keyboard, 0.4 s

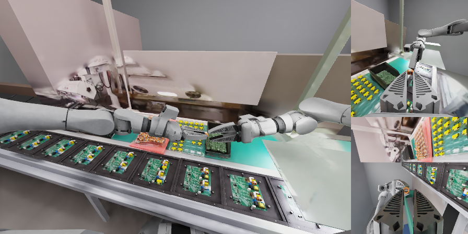R 165 339 423, -97 25 5, 25 97 -5, 33. L 124 336 423, 94 31 14, 18 -9 -98, 18. Base. Camera 649, 0 50 87, 100 0 0

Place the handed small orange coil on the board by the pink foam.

R> d40 r10 s2 L> a43 f33 s2 k7 q10 j8 x9
